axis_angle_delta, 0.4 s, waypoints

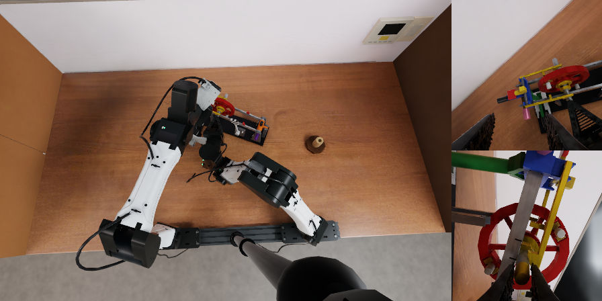R 425 69 127, 99 -15 -4, 5 11 99, 12. L 421 117 293, 76 -20 -62, -53 -75 -41, 40. Camera 29 56 949, 31 -2 -95, -5 -100 0

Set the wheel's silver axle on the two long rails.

right position: 0.7 1.5 0.6; rotation: 0.61 -0.38 -0.69 0.6; gripper: 0.0
left position: 0.0 0.0 0.0; rotation: -0.93 0.04 -0.37 0.8; gripper: 4.0
